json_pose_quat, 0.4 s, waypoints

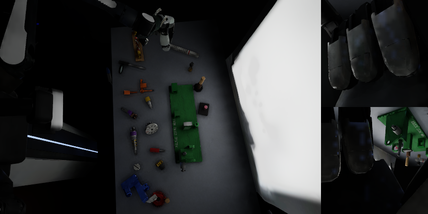R 301 -368 182, -35 11 -93, -93 -9 35, 95, tips 28 134 69, 31 10 79, 22 72 5, 35 72 -11, 50 70 -24. L 453 394 124, 61 -45 -65, 37 89 -27, 38, tips 36 -103 73, 37 -39 75, 19 -71 12, 34 -70 -2, 41 -78 -26. Camera 358 -130 866, 3 29 -96, 99 -11 0
{"right": {"position": [0.301, -0.368, 0.182], "rotation": [0.081, 0.718, -0.670, -0.171], "gripper": 0.095, "thumb": [0.028, 0.134, 0.069], "index": [0.031, 0.010, 0.079], "middle": [0.022, 0.072, 0.005], "ring": [0.035, 0.072, -0.011], "little": [0.050, 0.070, -0.024]}, "left": {"position": [0.453, 0.394, 0.124], "rotation": [0.367, 0.123, 0.900, -0.199], "gripper": 0.038, "thumb": [0.036, -0.103, 0.073], "index": [0.037, -0.039, 0.075], "middle": [0.019, -0.071, 0.012], "ring": [0.034, -0.070, -0.002], "little": [0.041, -0.078, -0.026]}}

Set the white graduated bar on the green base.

{"right": {"position": [0.302, -0.370, 0.182], "rotation": [0.080, 0.720, -0.668, -0.171]}, "left": {"position": [0.508, 0.451, 0.070], "rotation": [0.366, 0.226, 0.898, -0.091], "gripper": 0.035, "thumb": [0.036, -0.104, 0.073]}}
